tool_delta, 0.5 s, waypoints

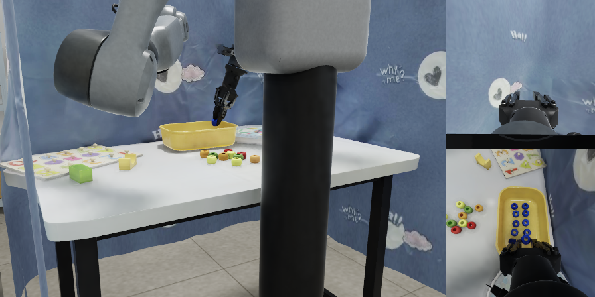R -22 194 1280, -34 94 -5, -48 -12 87, 27. L -375 -35 973, -90 8 43, 43 0 90, 39. Camera 268, 0 22 98, 100 0 0

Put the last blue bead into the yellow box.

R473510542498497500481 L500500500500500500501
